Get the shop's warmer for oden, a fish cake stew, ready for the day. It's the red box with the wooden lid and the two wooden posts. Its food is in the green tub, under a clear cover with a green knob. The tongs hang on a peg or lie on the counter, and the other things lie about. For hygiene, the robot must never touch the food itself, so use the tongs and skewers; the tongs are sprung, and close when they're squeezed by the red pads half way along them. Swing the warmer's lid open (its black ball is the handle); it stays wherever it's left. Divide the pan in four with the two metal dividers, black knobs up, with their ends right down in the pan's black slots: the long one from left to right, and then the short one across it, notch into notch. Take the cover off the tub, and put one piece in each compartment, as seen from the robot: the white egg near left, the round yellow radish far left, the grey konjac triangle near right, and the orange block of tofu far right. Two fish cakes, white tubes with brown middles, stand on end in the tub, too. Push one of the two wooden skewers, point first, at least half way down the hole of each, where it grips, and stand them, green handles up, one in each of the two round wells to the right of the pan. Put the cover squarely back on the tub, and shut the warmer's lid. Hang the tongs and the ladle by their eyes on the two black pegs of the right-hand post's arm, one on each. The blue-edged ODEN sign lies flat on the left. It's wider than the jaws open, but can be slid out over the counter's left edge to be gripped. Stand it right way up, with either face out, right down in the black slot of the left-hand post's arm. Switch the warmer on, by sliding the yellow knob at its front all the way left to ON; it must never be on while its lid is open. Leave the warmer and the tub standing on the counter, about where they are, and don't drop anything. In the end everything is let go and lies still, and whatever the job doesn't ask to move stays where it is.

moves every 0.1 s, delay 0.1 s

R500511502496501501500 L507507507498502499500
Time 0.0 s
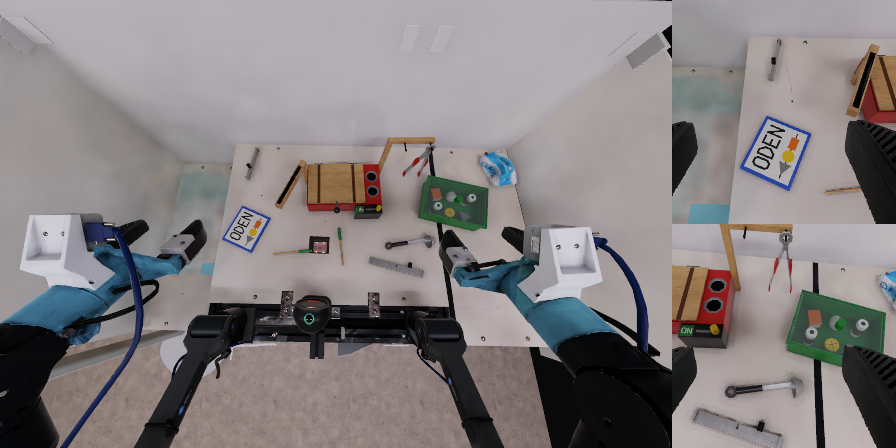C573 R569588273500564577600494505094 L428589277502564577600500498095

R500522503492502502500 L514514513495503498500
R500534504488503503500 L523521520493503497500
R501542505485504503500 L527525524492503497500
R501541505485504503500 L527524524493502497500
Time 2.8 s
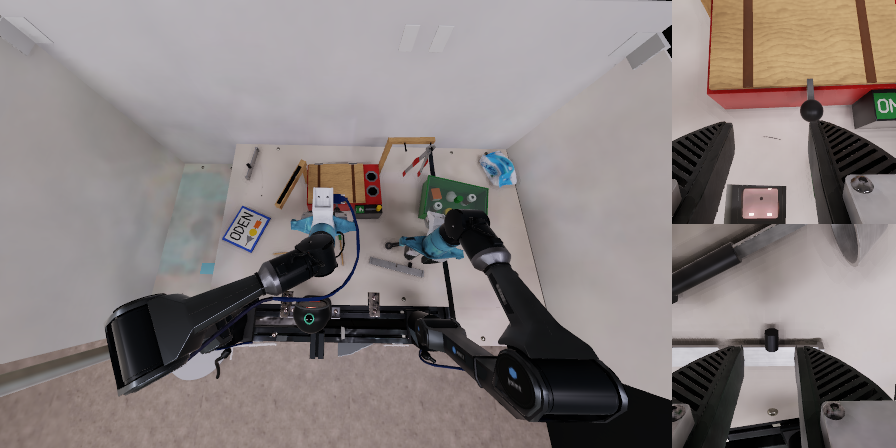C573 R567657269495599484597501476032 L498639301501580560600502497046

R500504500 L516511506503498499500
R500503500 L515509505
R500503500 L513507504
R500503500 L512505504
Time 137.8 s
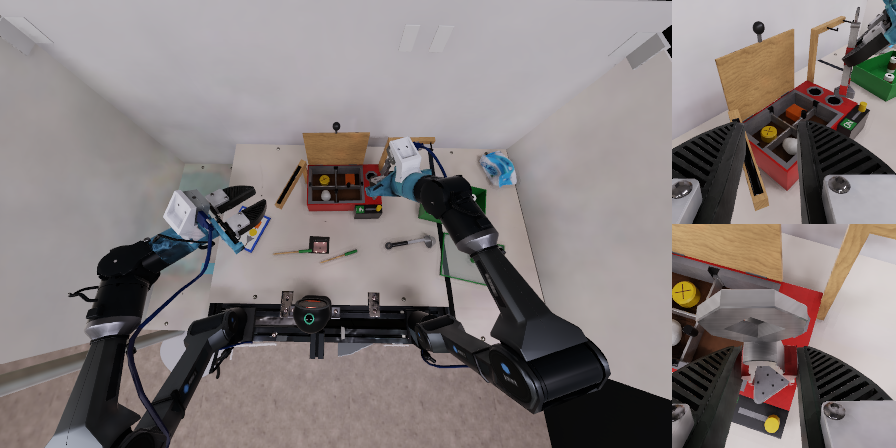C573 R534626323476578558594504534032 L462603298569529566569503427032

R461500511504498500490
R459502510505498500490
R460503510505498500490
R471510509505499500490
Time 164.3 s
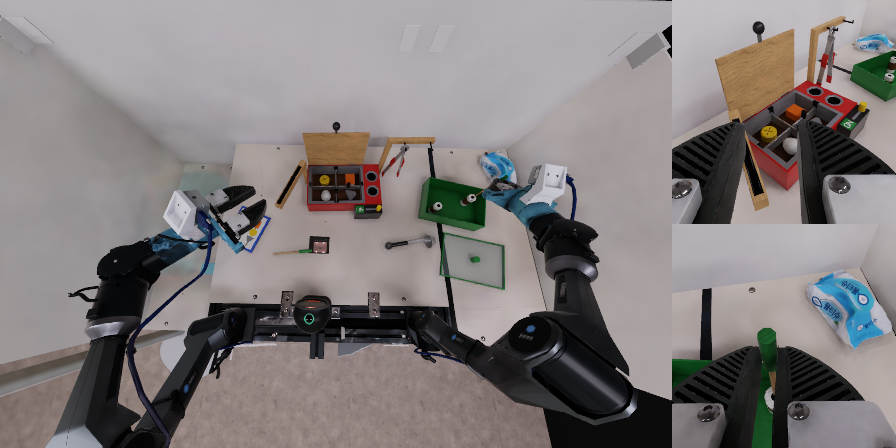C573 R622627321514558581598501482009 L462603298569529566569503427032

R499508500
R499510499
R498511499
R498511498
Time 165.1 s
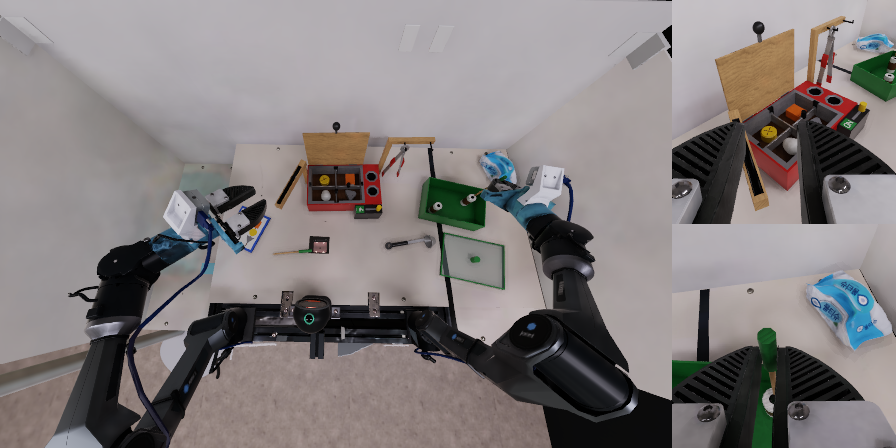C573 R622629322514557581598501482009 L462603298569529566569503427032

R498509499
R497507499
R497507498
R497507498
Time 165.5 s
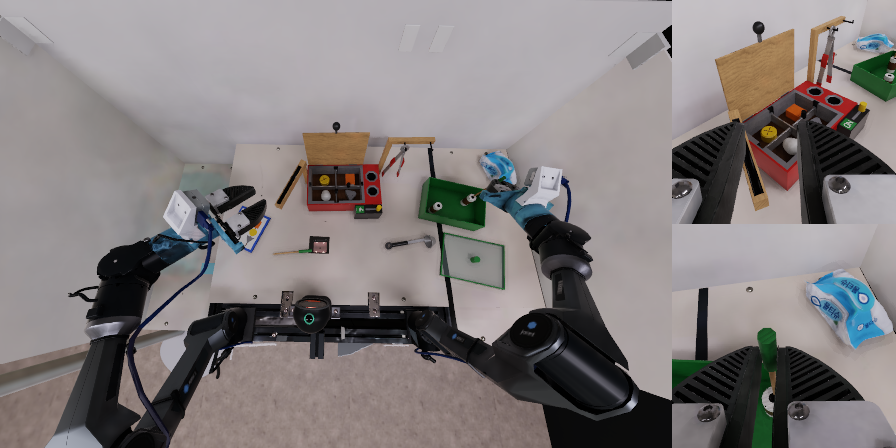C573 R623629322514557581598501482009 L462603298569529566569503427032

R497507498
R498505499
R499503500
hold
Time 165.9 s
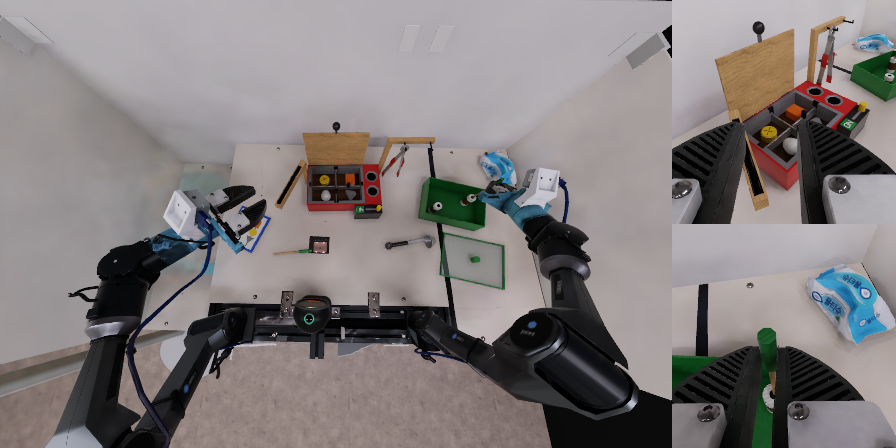C573 R622631321514558580598501482009 L462603298569529566569503427032

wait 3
R499505500
R500509500
R500512500
R500513500
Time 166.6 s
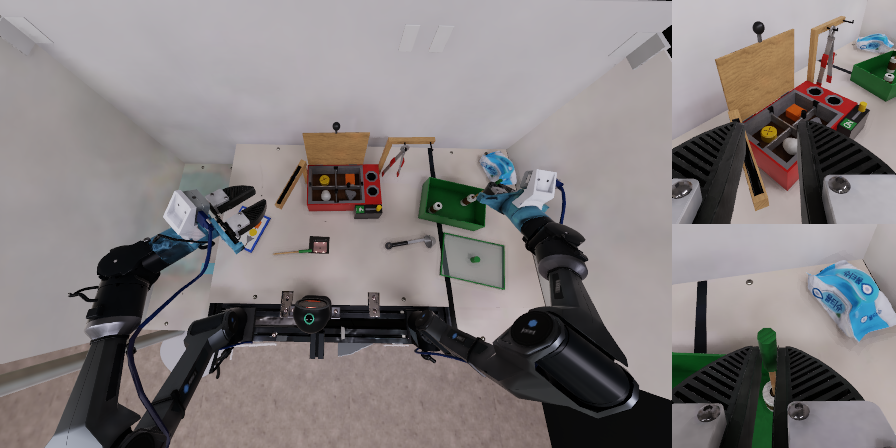C573 R622633321514558580598501482009 L462603298569529566569503427032

R500513500
R500512501
R499512501
R499513500
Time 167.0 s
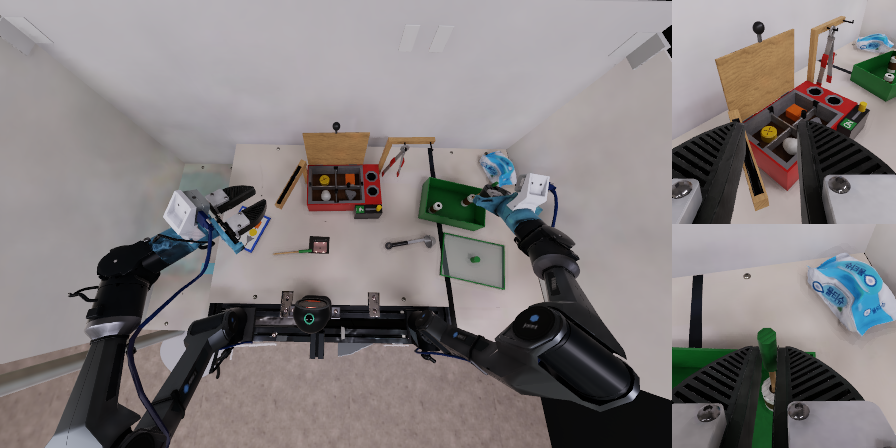C573 R623636321515557581598501481009 L462603298569529566569503427032

R498516499
R498519499
R499518498
R498517497497499501492
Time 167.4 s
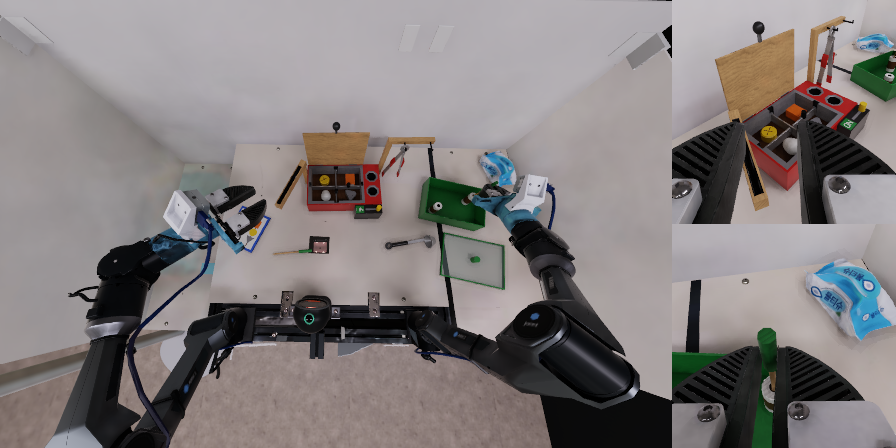C573 R623638322516556582598501481009 L462603298569529566569503427032

R499512497497499501492
R499506498
R498498499
R498491499
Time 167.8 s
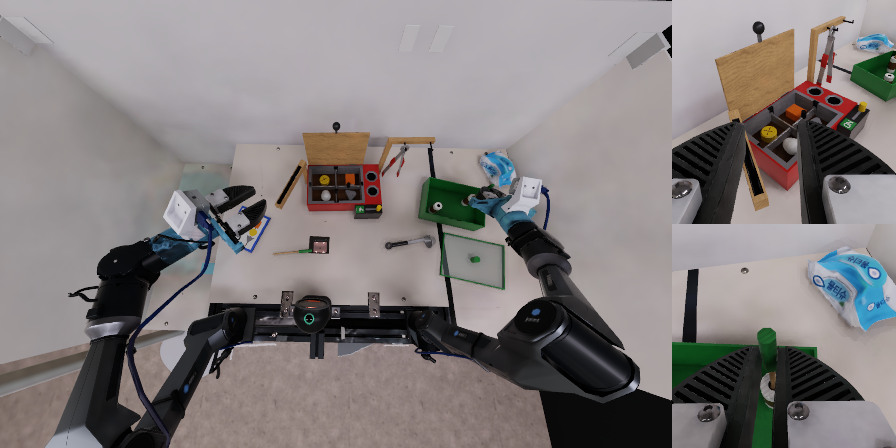C573 R622640321515557581598501481009 L462603298569529566569503427032

R498483500
R499474500
R499466501
R499460502503499499492
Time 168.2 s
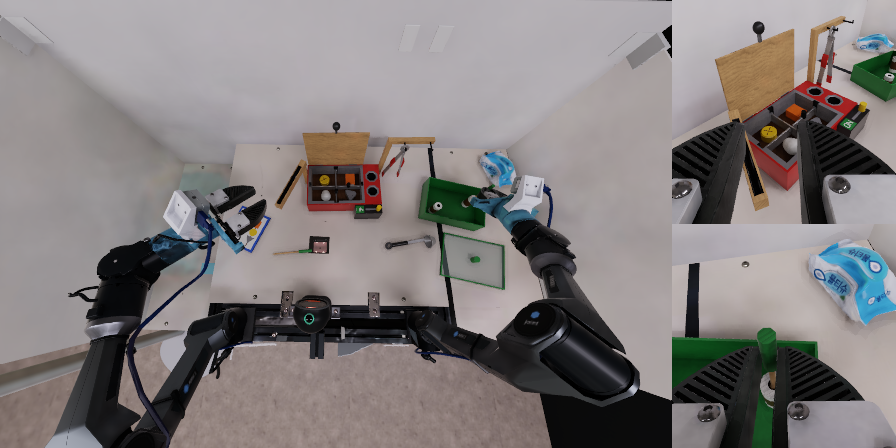C573 R623637320515560579598501481009 L462603298569529566569503427032

R498458502503499499492
R498457502
R499468501
R498479500
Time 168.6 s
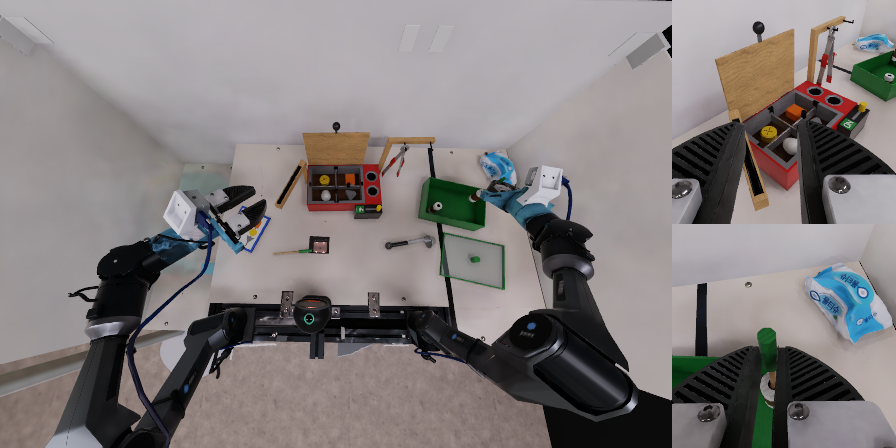C573 R623627321515559580598502481009 L462603298569529566569503427032

R498487500
R499489500
R499489500
R499488501
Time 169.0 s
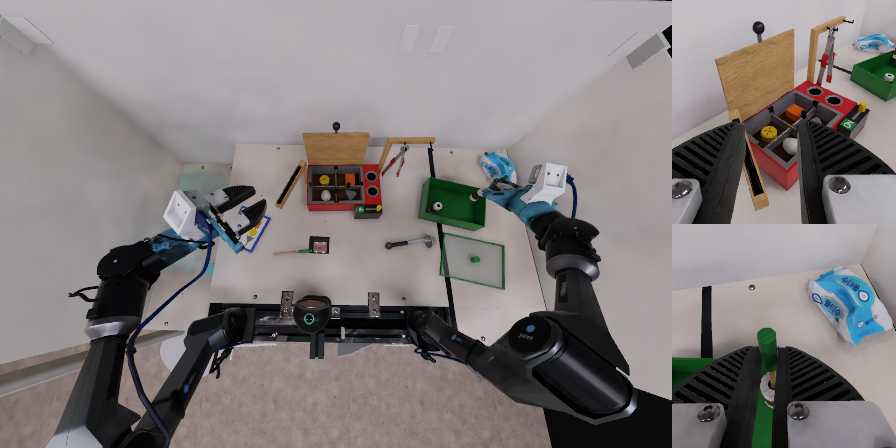C573 R622627321513559579598502482009 L462603298569529566569503427032

R500490501
R501493500
R501497500
hold
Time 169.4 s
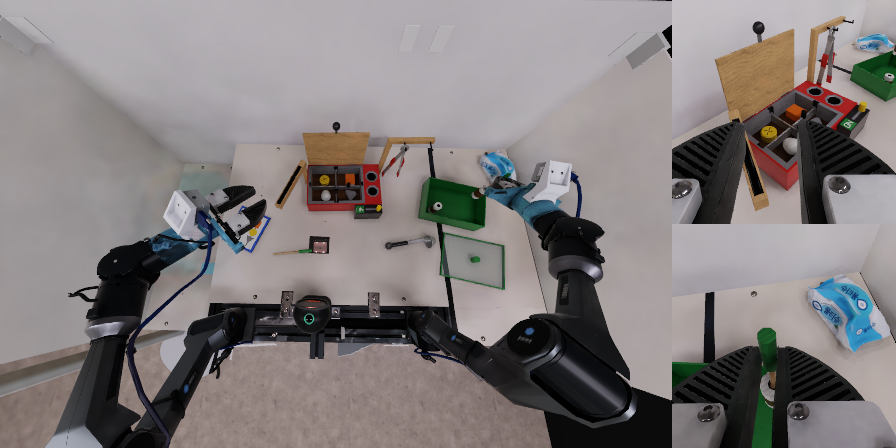C573 R622624321513558580598501483009 L462603298569529566569503427032

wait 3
R488499502499499501492
R476496505498497501492
R464494508498496501492
R457493509497495501492
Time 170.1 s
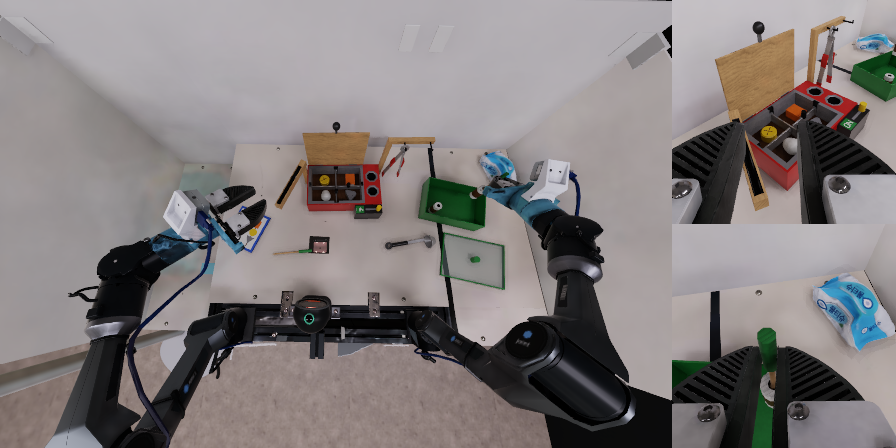C573 R616623322511559580599502485009 L462603298569529566569503427032

R459493509498496501492
R460493508498497501492
R460493509499497500492
R460492509499497500492
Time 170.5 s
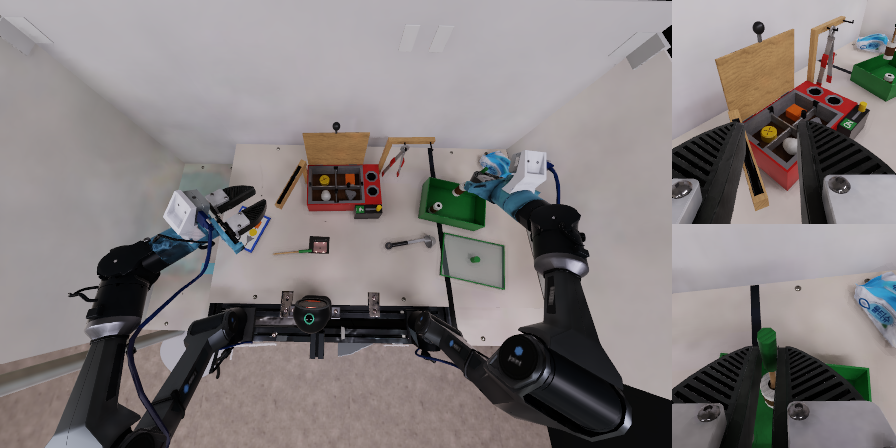C573 R601622324505563578599504491009 L462603298569529566569503427032

R460491509500497500492
R460491509500497500492
R459491509500497500492
R458491509501497500492
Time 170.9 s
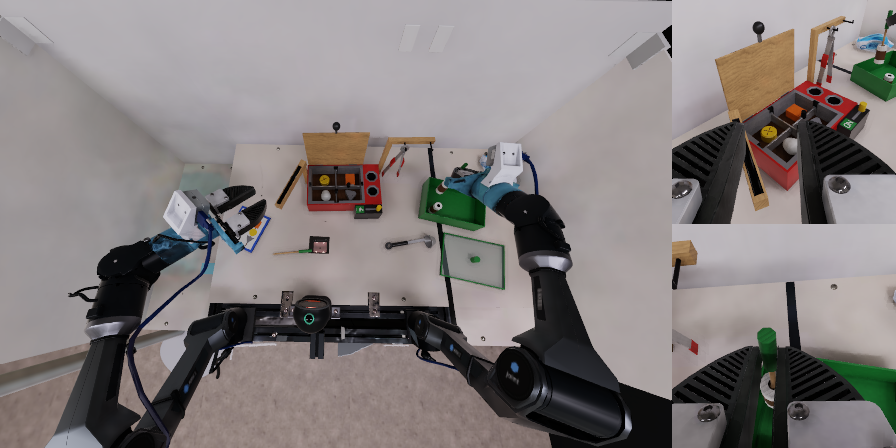C573 R587620327500565576600505495009 L462603298569529566569503427032

R458491509502497500492
R458492509502497500492
R458491509502497500492
R457491509503496500492
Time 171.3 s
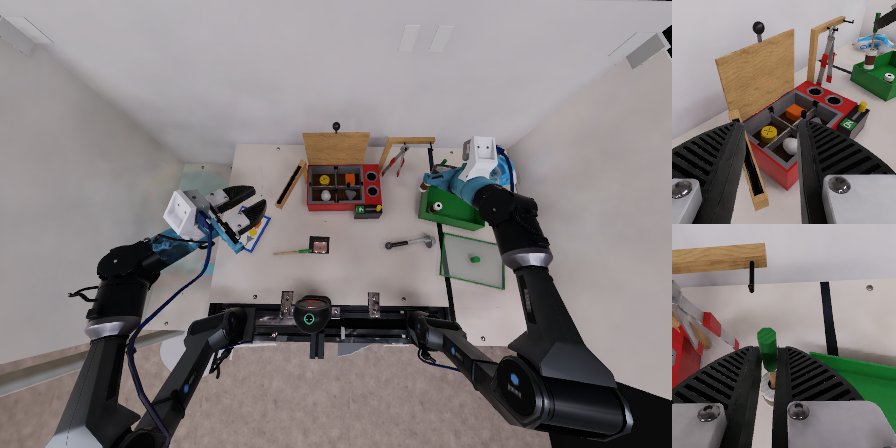C573 R573619328497566575600505499009 L462603298569529566569503427032

R456493509503496500492
R455495509503496500492
R455497511503496500492
R455498511503497501492
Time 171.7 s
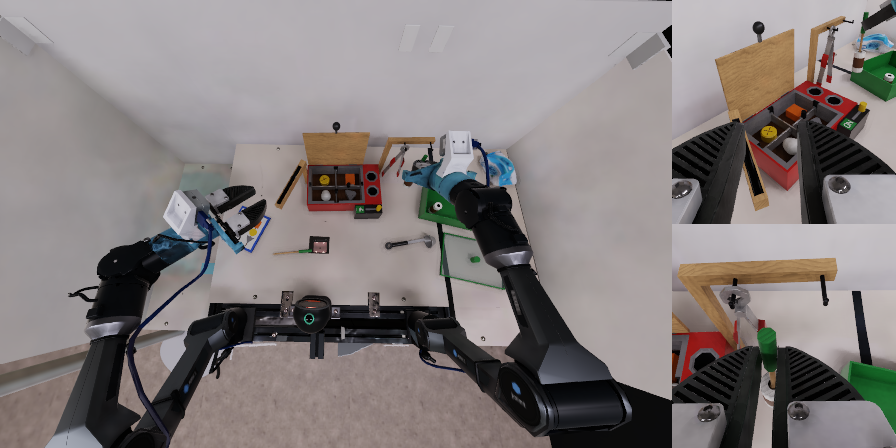C573 R559616330494565576600505503009 L462603298569529566569503427032

R454499513503497500492
R454499514504497500492
R457500514504496499492
R462501516505497499492
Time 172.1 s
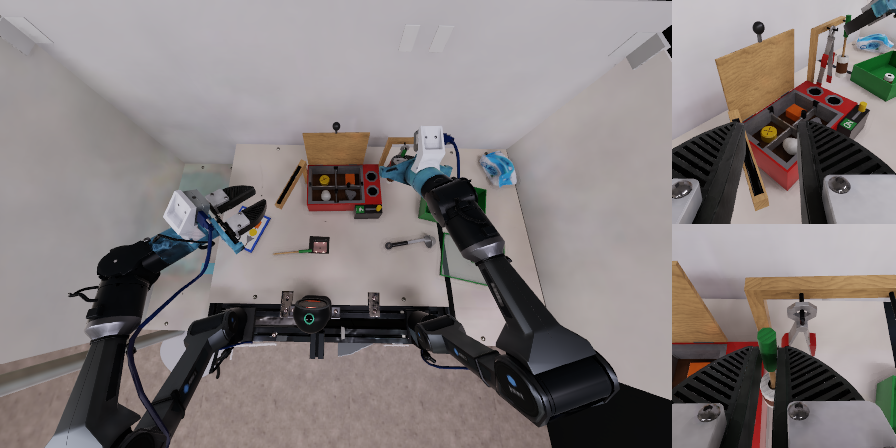C573 R547616333493563577600505505009 L462603298569529566569503427032

R468502516506497498492
R472501516506498498492
R479505513505498498492
R483508510504498499492
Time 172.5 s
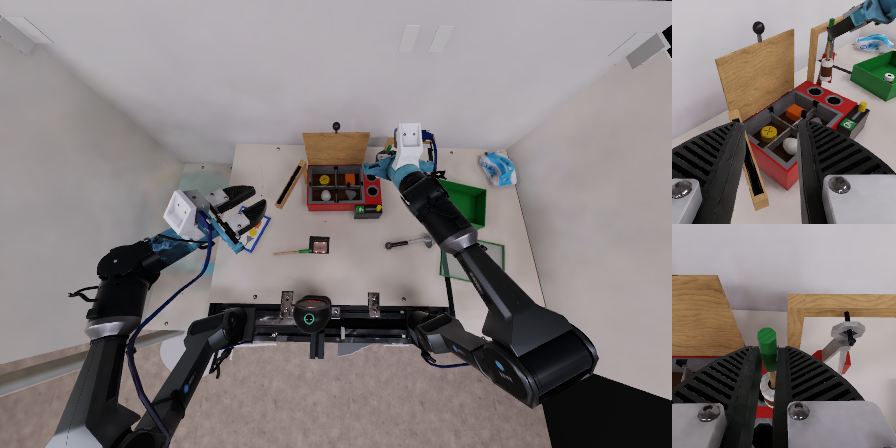C573 R538617338494559580600502506009 L462603298569529566569503427032

R488508506503497499492
R491510503501497500492
R492514501500497500492
R492517501499497499492
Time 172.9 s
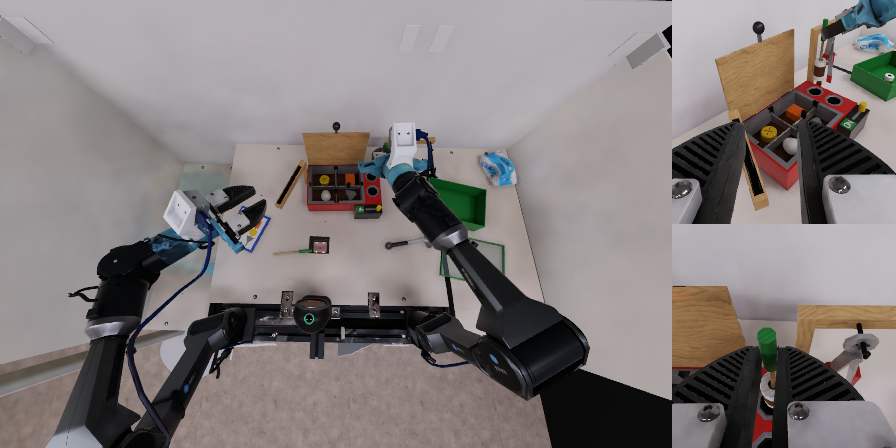C573 R537617339494557582600502506009 L462603298569529566569503427032

R493518501
R493517500499497499492
R493515500500497499492
R493512500
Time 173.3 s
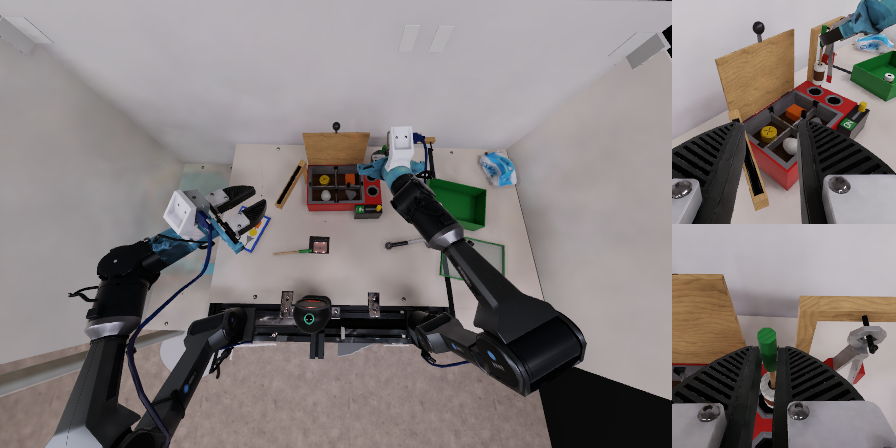C573 R537620339494557582600501506009 L462603298569529566569503427032

R492509500
R492508499499497500492
R492508499499497500492
R492508499499497499492
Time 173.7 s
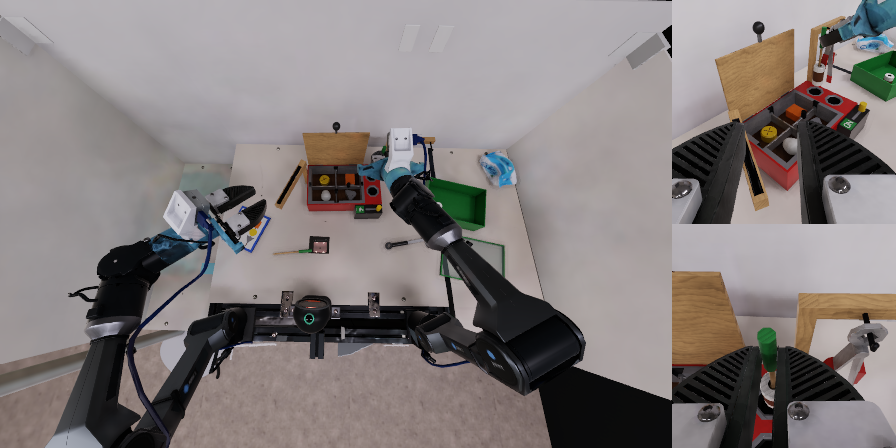C573 R537621339494557582600502506009 L462603298569529566569503427032

R493507499
R496505499
R499502500
hold
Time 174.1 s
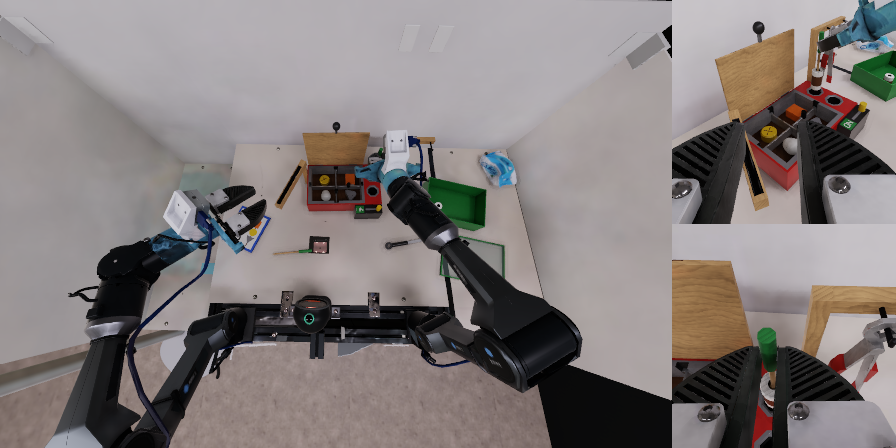C573 R535623339493557581600502508009 L462603298569529566569503427032

hold
hold
R501502500
R500505499
R500507499
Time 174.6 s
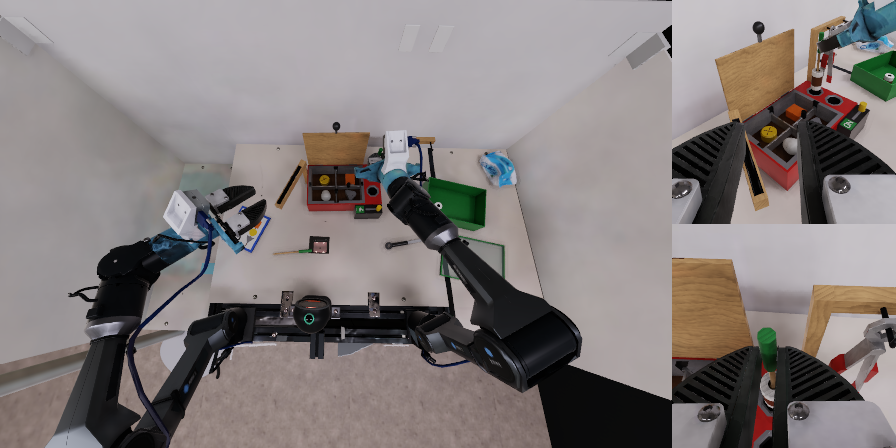C573 R535623339493557582600500509009 L462603298569529566569503427032

R501507499
R500507500
R500506500
R500507500
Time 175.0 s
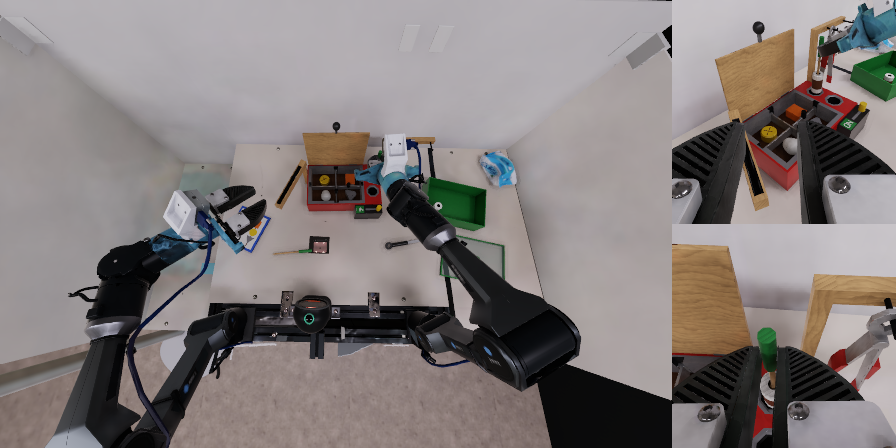C573 R535625339493557582600500509009 L462603298569529566569503427032

R500508500
R500511500
R500514500
R500515501
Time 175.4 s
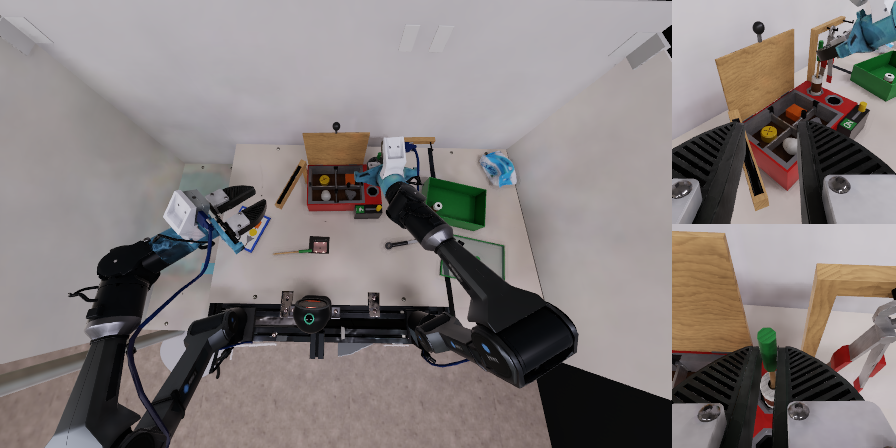C573 R535629339493557582600500509009 L462603298569529566569503427032

R501514501
R501509500
R501507500
R501507501
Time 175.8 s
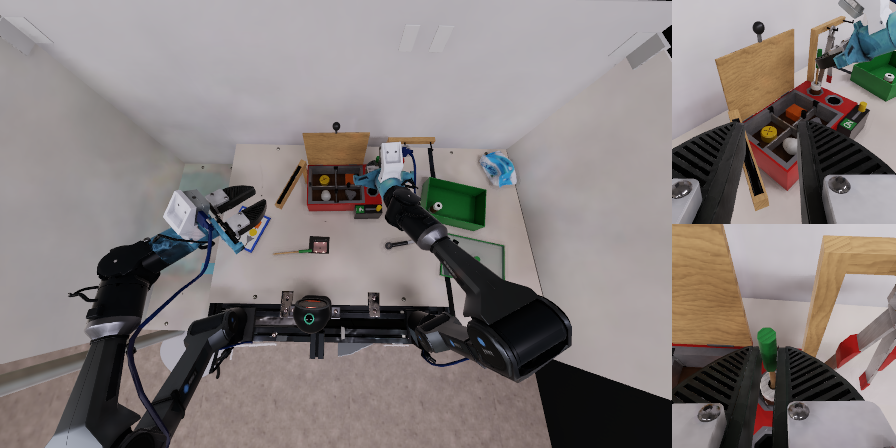C573 R535632339492557582600501509009 L462603298569529566569503427032

R501507501
R501508501
R502509500
R502508500
